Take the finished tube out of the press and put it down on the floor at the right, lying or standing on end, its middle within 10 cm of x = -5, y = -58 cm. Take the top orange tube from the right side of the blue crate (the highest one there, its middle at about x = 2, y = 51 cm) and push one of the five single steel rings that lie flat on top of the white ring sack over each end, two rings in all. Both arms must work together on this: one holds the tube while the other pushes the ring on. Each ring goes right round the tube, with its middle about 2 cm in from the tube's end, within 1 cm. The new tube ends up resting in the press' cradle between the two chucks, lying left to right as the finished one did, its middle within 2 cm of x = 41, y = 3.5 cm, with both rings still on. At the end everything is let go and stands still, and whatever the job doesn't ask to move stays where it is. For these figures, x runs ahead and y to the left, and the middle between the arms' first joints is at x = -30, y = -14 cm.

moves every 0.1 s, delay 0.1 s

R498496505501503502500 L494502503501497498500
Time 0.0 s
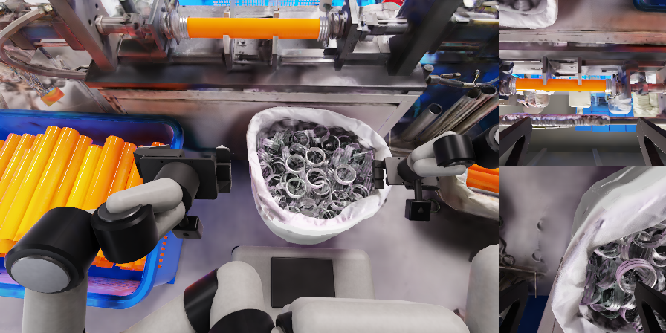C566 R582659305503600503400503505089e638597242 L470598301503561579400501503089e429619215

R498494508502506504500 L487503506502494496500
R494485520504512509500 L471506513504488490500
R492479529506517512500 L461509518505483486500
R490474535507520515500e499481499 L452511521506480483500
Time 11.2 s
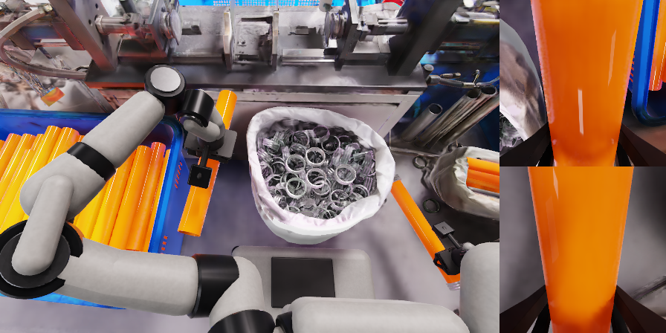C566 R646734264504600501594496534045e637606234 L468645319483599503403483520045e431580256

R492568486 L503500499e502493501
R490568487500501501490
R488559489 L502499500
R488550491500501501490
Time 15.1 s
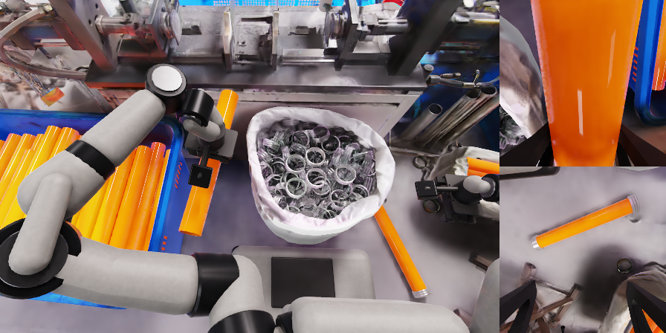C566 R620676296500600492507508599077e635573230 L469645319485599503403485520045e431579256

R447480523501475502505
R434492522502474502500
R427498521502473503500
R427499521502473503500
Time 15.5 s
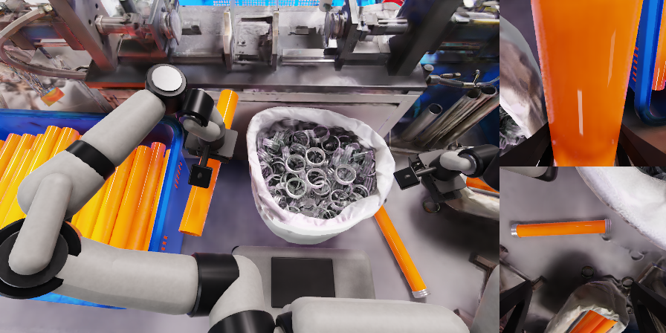C566 R601667308503600495473506596083e635578236 L469645319485599503403485520045e431579256

R429499522502474503500
R428499521502474504500e484534542
R438506520502479503500e480528540
R449510519502484501500
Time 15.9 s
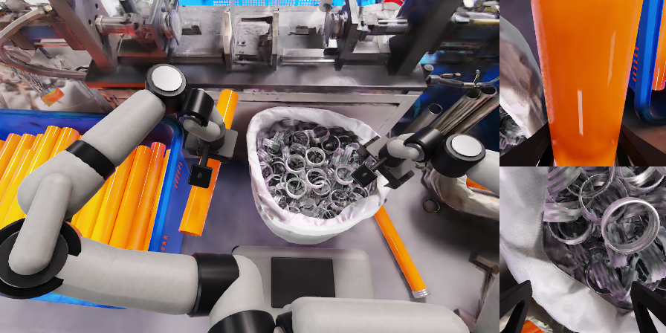C566 R574667317501600499440502580083e633594251 L469645319485599503403485520045e431579256

R464511512501491501500
R478514502499497501500
R492510498
R499507497e499497501
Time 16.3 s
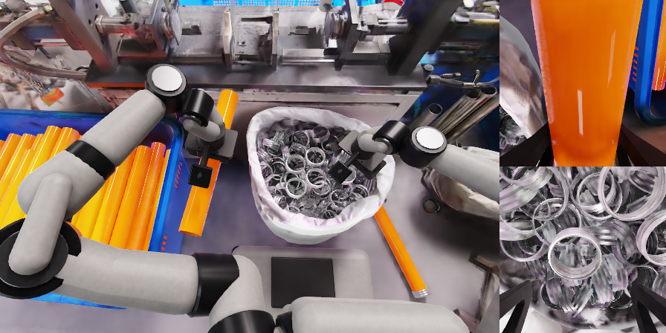C566 R561670323500600502431499572083e627601260 L469645319485599503403485520045e431579256

R500504497e500495500
hold
R498500500
R498500500
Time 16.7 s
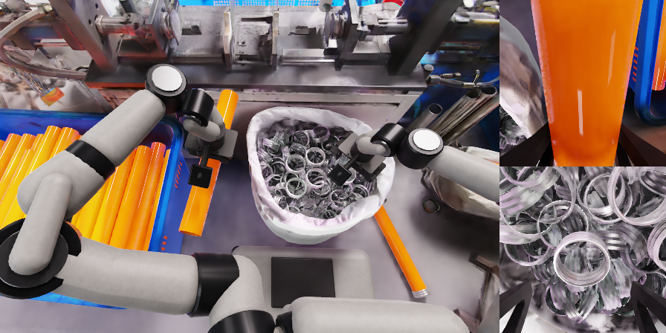C566 R562672322501600500431501573083e627601260 L469645319485599503403485520045e431579256

R498501499
hold
hold
hold
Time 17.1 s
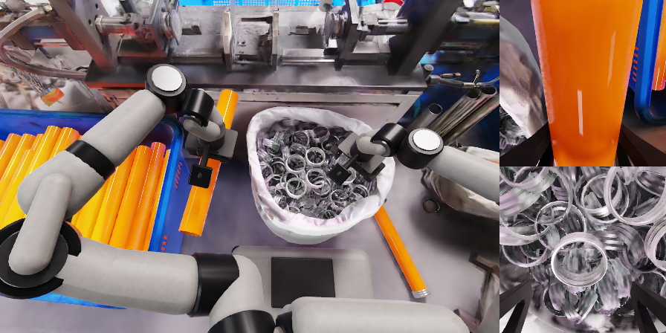C566 R562672322500600500432500573083e627601260 L469645319485599503403485520045e431579256

hold
R500503499
R501507498
R501515497
R502522497
R502525497
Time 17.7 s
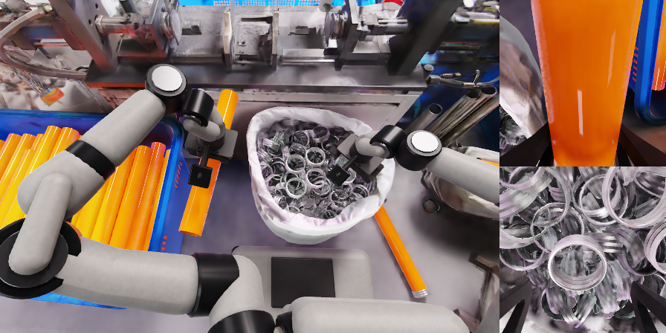C566 R562676322500600500432500573083e627603260 L469645319485599503403485520045e431579256

R501523498
R500517499e497503502
R500512499e498500502
R500504500501499500460
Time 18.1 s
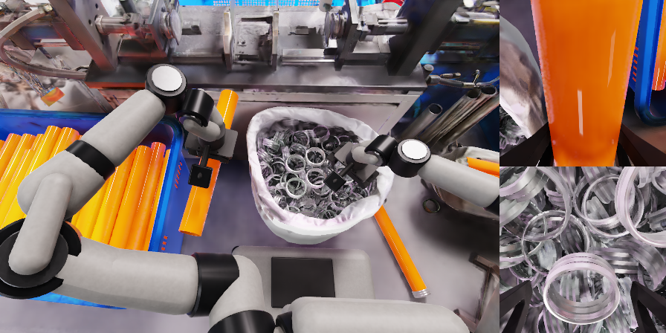C566 R562683321500600499432500574083e626605261 L469645319485599503403485520045e431579256

R500499502501499500460
R501499501501499500460
R501500500500499499460
R500500500500499499460
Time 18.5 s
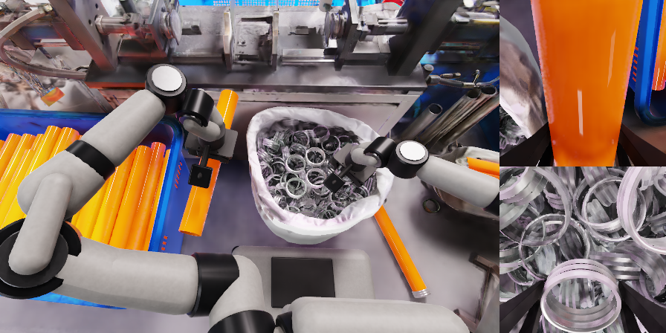C566 R561684321499600500432500574061e626605261 L469645319485599503403485520045e431579256

R501499500500499499460
hold
hold
hold
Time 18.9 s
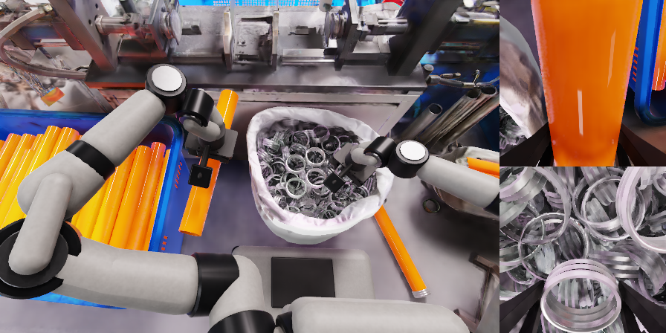C566 R561684321499600500432499573061e626605261 L469645319485599503403485520045e431579256

hold
R501494500
R500487500
R501475500498501504490
R500465500496501508490
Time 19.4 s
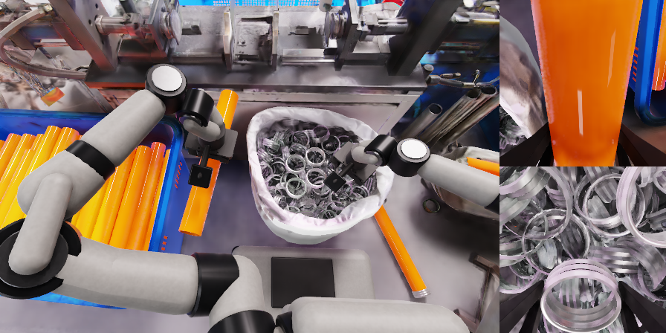C566 R561681321499600499432500573061e626604261 L469645319485599503403485520045e431579256

R505464503493503514490 L505498502501503502490
R505469501490504520490 L510495503501506504490
R506473502488505524490 L523490506503514509490
R509478503486506525490 L532487508505520512490
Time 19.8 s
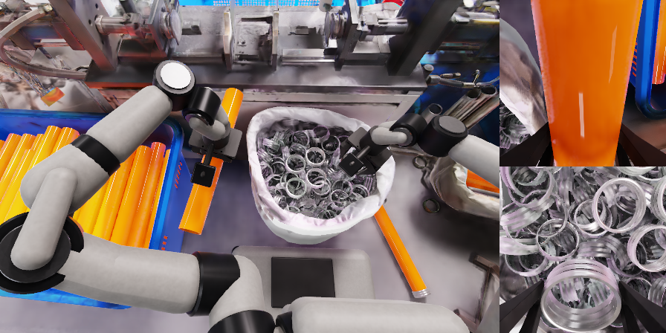C566 R561665322475596489433491574061e629598258 L472643320481598506405480526045e433576258

R507478504486506525490 L538486507505524514490
R506477503486506525490 L536488505505524514490
R506476502486505525490 L531492495504526511490
R507476502486505525490 L525495486504527509490
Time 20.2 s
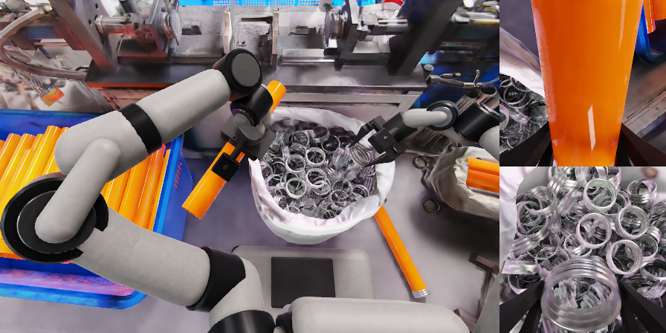C566 R562654323441577475444482581061e631599256 L487636323469592524424461551045e443568265

R506476503486505526490 L519499478503528506490
R505475503486504526490 L516500473503528504490
R503475503486504526490 L512501472502526502490
R503474504486504526490 L512502473502525502490
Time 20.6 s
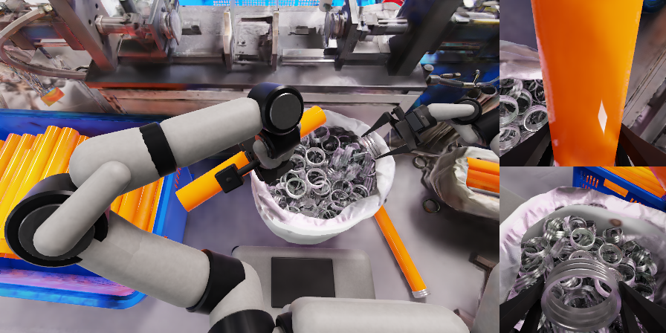C566 R565643324416544468456480587061e631605256 L496634313475587542454451574045e442570264

R504475504487504525490 L508502481501517501490
R504477504487504524490e498510500 L504504487500510501490e494510494
R503484502490503517490e498506500 L500503495500504500490e497501495
R502492501494502510490 L500500498
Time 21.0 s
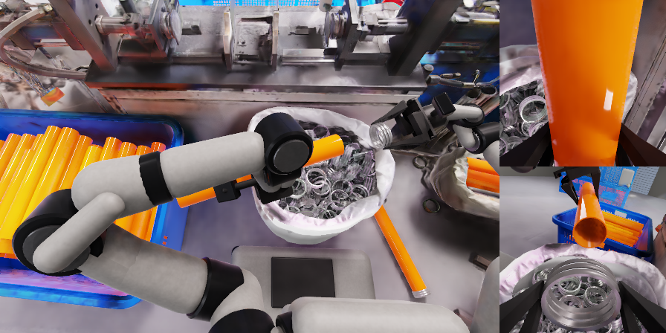C566 R567633326405508469468481593061e630610256 L499635306484586548473450582045e439577262

R496494499496501505490 L500498502
R491498497496500502490 L500498501
R483498494495500500490 L499498501
R476500492493501499490
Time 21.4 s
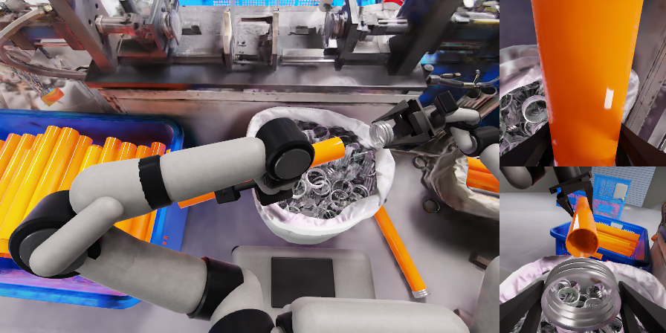C566 R564631325405500469470485594061e630610255 L499635306484586548474449582045e439577262

R480500493494501498490
R488499497496501498490 Le500493497
R495500499 Le500493497
R498501499
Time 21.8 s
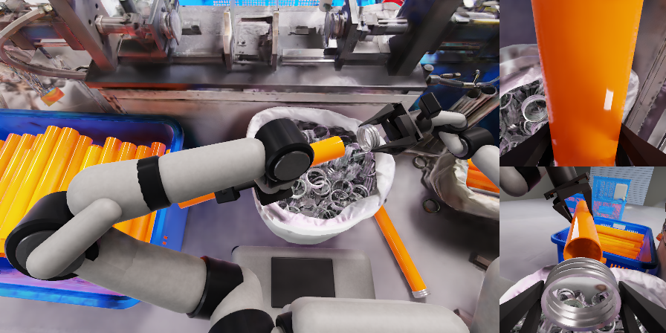C566 R558631323405499469469490595061e630609255 L499635306484586548473450582045e438576261

hold
hold
hold
hold
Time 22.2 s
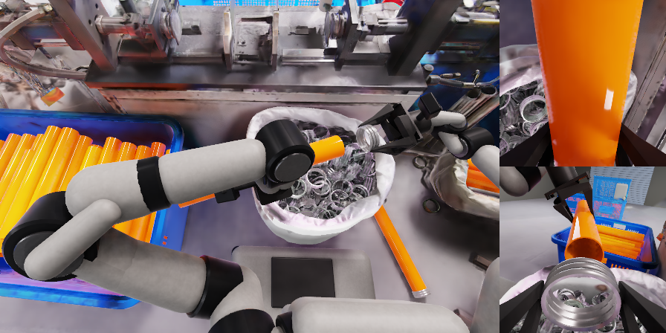C566 R558631323405499469469490595061e630609255 L498635306484586549473449582045e438575261

hold
hold
hold
hold
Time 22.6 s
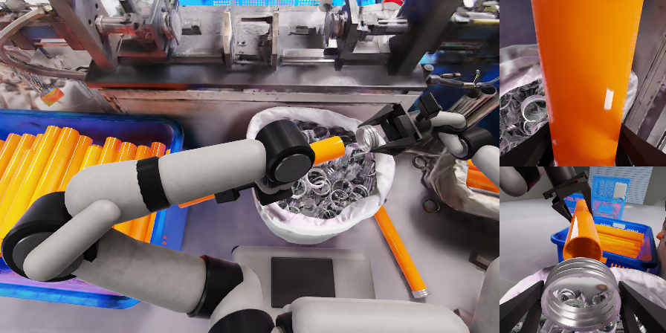C566 R558631323405499470470491595061e630609255 L499634306484586548473449582045e438575261

R497500500
R494500499499500500490
R487500496497499499490
R481500495496499498490
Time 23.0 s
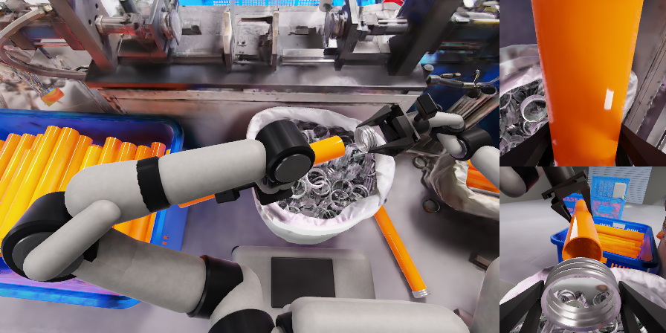C566 R556632323405499470470493595061e630609255 L499634306484586548473449582045e438575261

R479499494496500498490
R480498494496500499490
R480499493496500499490
R481499494497500498490
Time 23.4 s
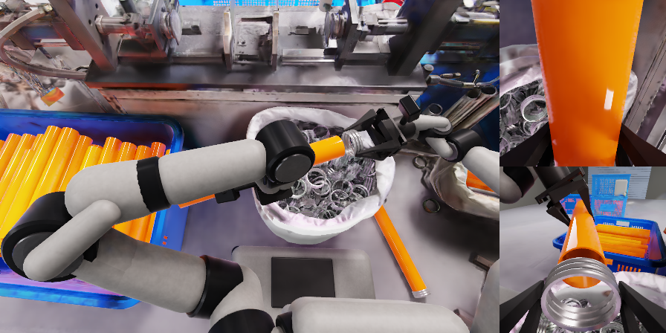C566 R548632320405499470470500595061e630608255 L499634306484586548473449582045e438575261

R481498494497499498490
R481498495497499499490
R481498495497500499490
R478496491497499500490
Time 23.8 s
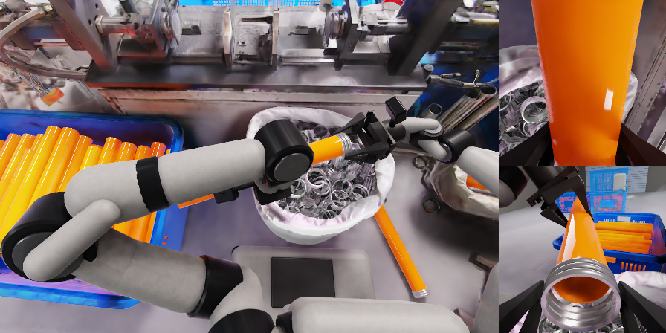C566 R543633319404501472472507596061e630607256 L498635306484586548473449582045e438575261

R479494491498498501490 L505499500
R481493490499496502490 L507499500
R484493490500496503490 L507499500
R493497496 L502499499
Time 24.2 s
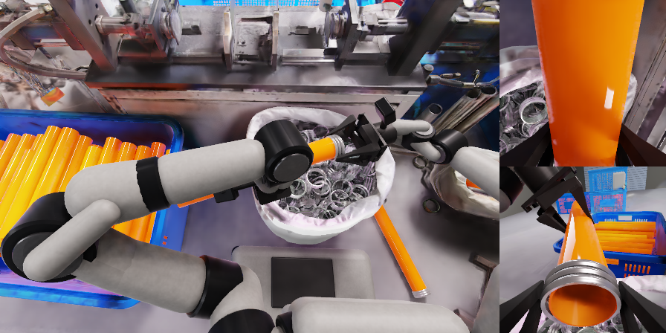C566 R537632317404500471471510595061e629607256 L498635306484586549473449582045e438575261

hold
hold
hold
hold
R500500501500500500516
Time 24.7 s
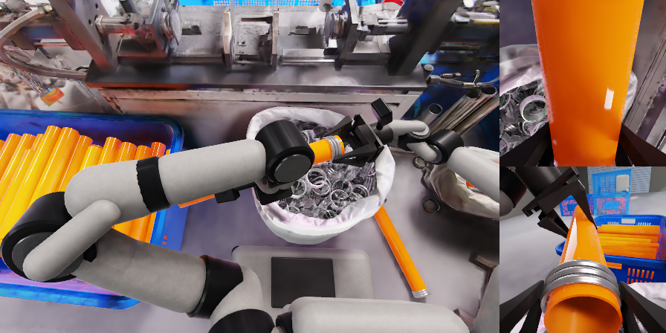C566 R536631316405499470470510595061e629607257 L498635306484586549473449582045e438575261

R500500501500500500516
R500500500500500500514
hold
hold
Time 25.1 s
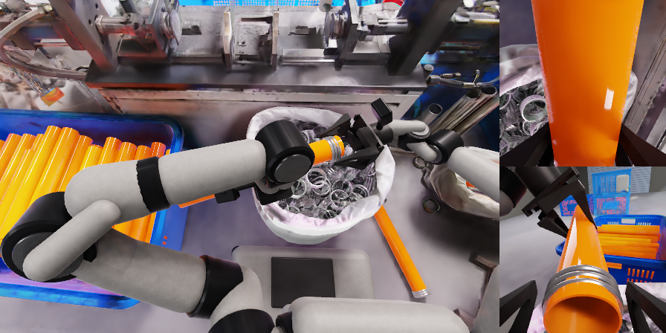C566 R536631316405499470470510595075e629607257 L498635306484586548473449582045e438575261

hold
hold
R506499502
R511500504
R525503509500499499500 L498500504500497500490
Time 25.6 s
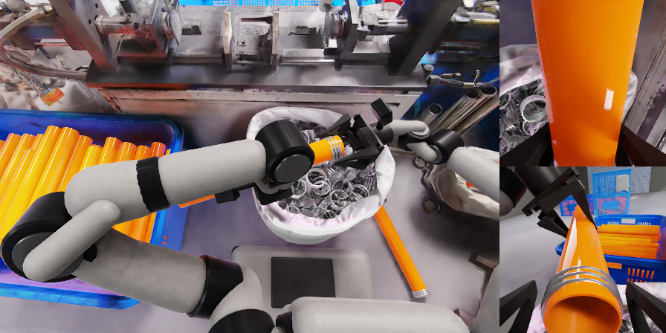C566 R536632316405500469470510595075e629607257 L499635306484586548473449582045e439575261

R538504514 L496501508499493499490
R534510515505498494509 L491501518498484499490
R524515511509496490509 L488499526498477498490
R509517508513493485505 L485496531499473498490
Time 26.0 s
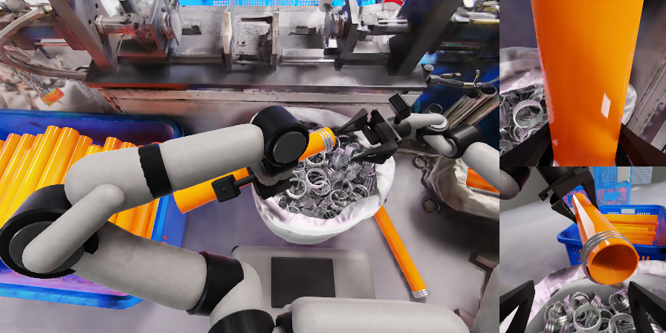C566 R550638321406510467468509594082e629606257 L495637311476589540455454577045e441569263

R498514508516491482500 L485497531499472498490
R493512507517490481500 L478493525498472497490
R494514506517490480500 L473490518497473496490
R495516507516491479500 L462480508498473493490
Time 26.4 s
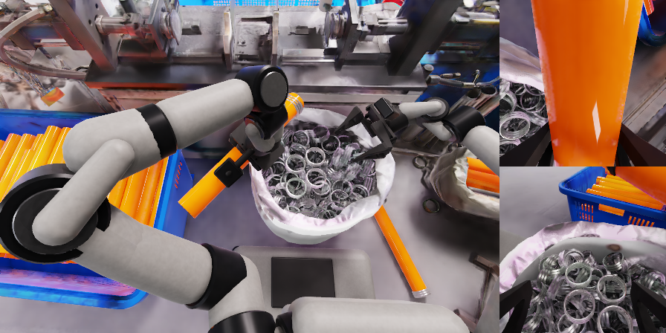C566 R549643324416540463459498591083e627604261 L488636320468591525429459558045e445562264

R494517506515491479500 L453472499499473491490
R492516507516491480500 L449466493499473489490
R491515506517491480500 L448464492499474489490
R490514505517491480500 L453469493501475489490
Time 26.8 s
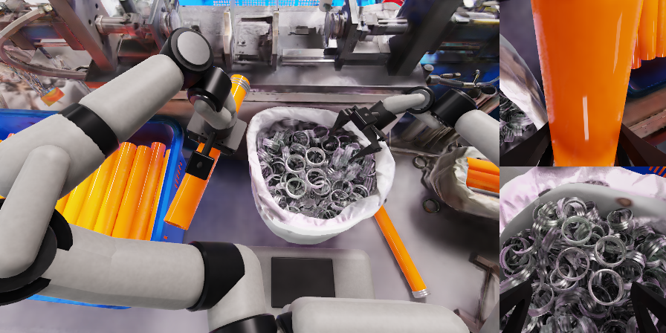C566 R549652328439572467448495585083e623599266 L468628318473596506408472527045e439559255

R491514506516490480500 L458474494502475488490
R491514507516490480500 L473489498505475487490
R490514506516491480500e484486512 L483501503508476487490
R489514506516491480500e483486513 L492511504509478486490
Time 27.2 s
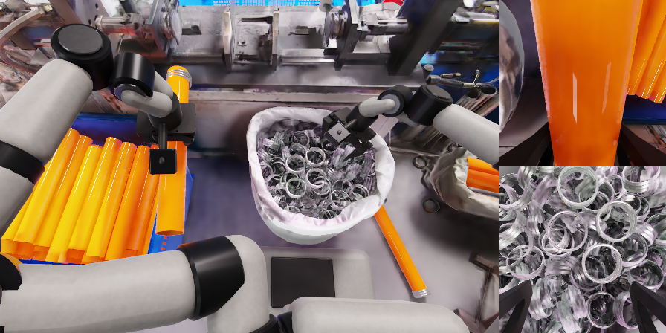C566 R547661331473595482434496575083e618595271 L451623316491600501402492484045e433558242

R490513508517491480500 L497513506510478485490
R487516510513492485500 L498509508512478486490
R485520510509493489500 L494509507511477487490
R487518509505497494500 L490514504509477487490
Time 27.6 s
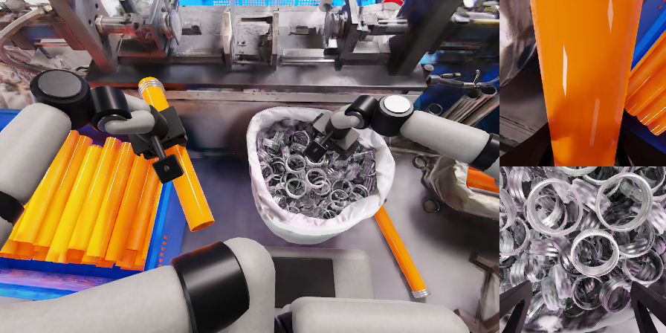C566 R543667334496600497426499568083e612593275 L450630317510599512411515456045e433557234

R492515507 L491517503508477487490
R496508504 L491517502508478488490
R499504501 L493515502508479488490
L494510502505485491490
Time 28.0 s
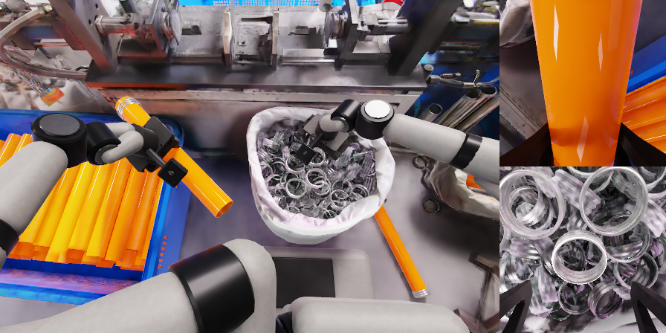C566 R541671337500600500425500567083e608596279 L446638318522593528435536433045e435553230

L497505502503491494490
L499501502503495497490
L498502499
hold
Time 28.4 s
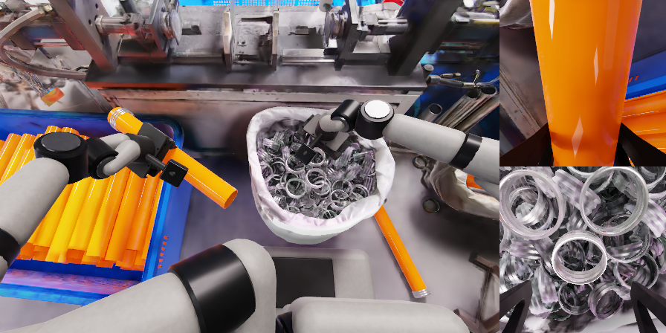C566 R541671337500600500426500567083e608596279 L444640319525590534446543427045e436552229

hold
hold
R500504499
R500508498
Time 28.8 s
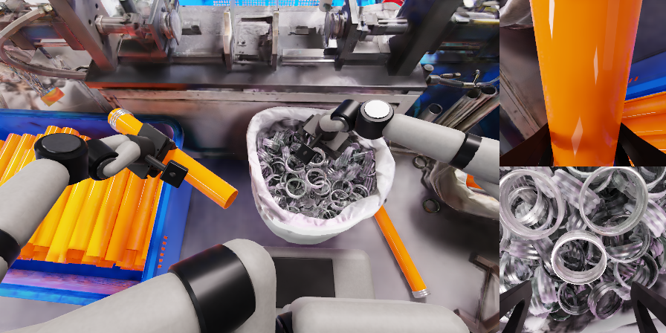C566 R541671337500600500426499567083e608596279 L444640319525590535446543427045e436552229

R500516496
R501523494
R501524495
R501522498
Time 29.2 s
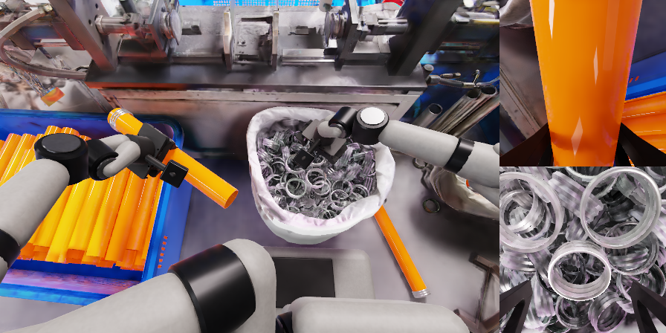C566 R541677336499600501425499566083e607599279 L445640319525590535447543427045e436552228

R500515499
R500511498
R500505498500499500460
R500502499500500500460
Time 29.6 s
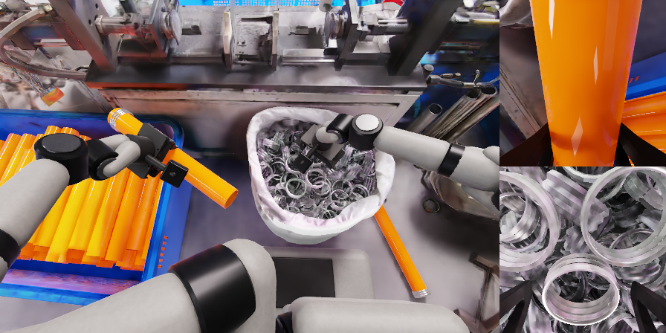C566 R541683336499600501426499567076e607602279 L445640319525590535447543427045e436552228

R501501499500500500460
R500501499500500500460
R501501499500500499460
R501501498499499499460
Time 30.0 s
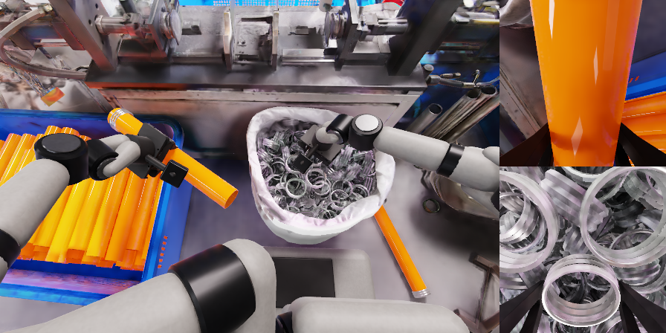C566 R541683336499600501426499567060e607602279 L445640319525590535447543427045e436552228

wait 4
R501495499
R500489499
R499477498500501503490
R497466499500502506490
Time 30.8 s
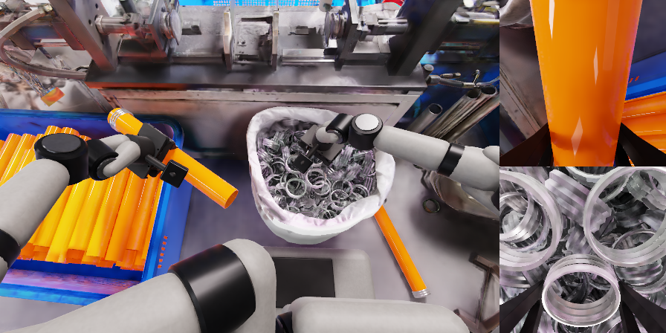C566 R541682335499600499425500567060e607601279 L445640319525590535447543427045e436552228

R498464500500503514490 L504498507501497499490
R498465501500505520490 L509497513503494499490
R498471498499507524490 L519493527506486497490
R497475495498507526490 L527490539508480496490
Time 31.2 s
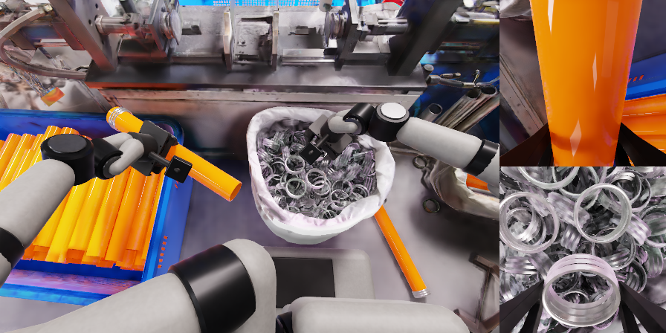C566 R539668335478598500430485570060e614597274 L446639323523589540454546425045e436553229

R496475495498506527490 L532488543509479495490
R497474496499507526490 L532490541509479495490
R496474495499507526490 L524494530506486496490
R495473494498506527490e518510480 L519498518503492497490
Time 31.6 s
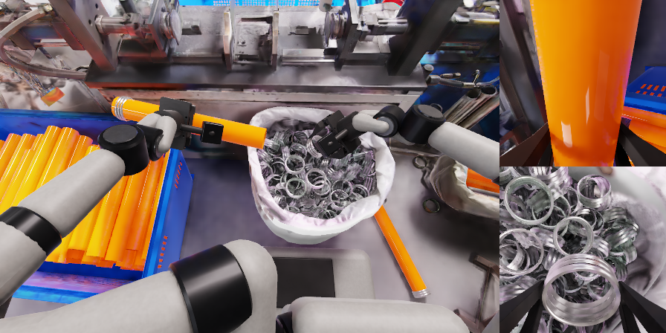C566 R537658332444583501447463576060e623598266 L457634340512580558480560422045e432558232

R496473496498507527490e516512481 L508503507500496498490
R496474495498507527490 L506502501
R496475494498506527490 L503502499
R497472496499507527490 L502502500e498507499
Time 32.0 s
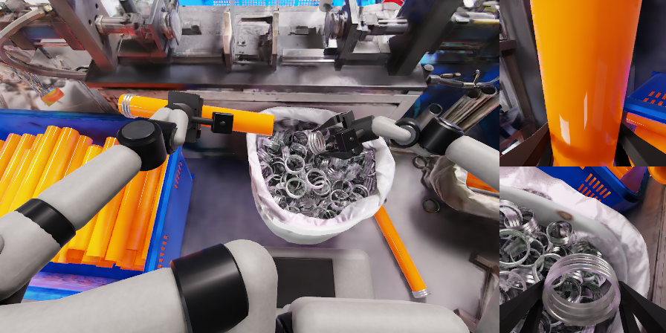C566 R534648330417556506471448580060e628602259 L460633343510579561485562423045e430562234

R496472496499507526490 L501502499e498507498
R496471495499506526490 L501498502
R496472496499506525490 L499494504
R497474497498506524490 L499502500
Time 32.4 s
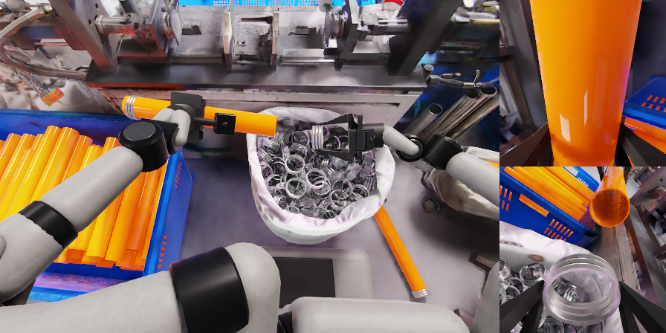C566 R532636328403518514502443582060e630608254 L461633343512579560485561422045e430563234

R498480498499505518490 L499504498
R499485499500503511490 L500502499
R494489500501501506490
R491491503501501503490
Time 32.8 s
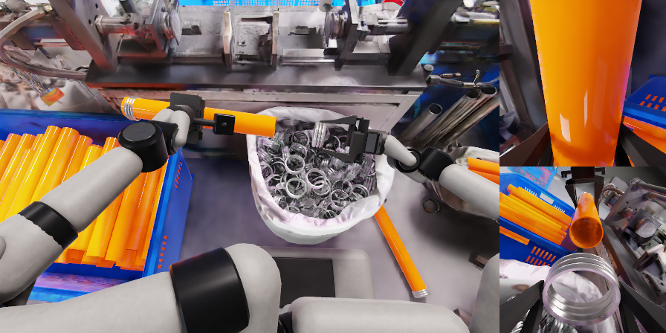C566 R532633327402502518514446583060e630612253 L461634343512579560485561422045e430564234

R481493504
R475495505
R478493504
R484494502
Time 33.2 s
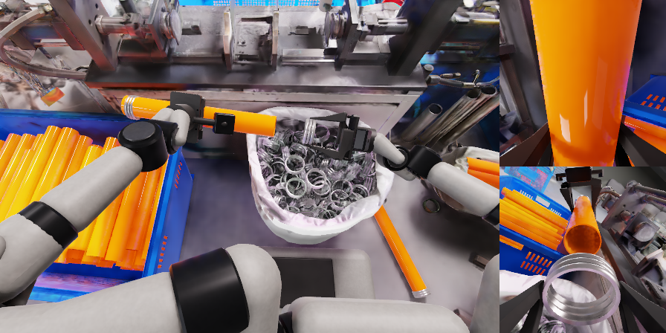C566 R525632329402501519515446583060e628615255 L461634343512579560485561422045e430564234

R493496502
R497497501
R499498502
R500498502
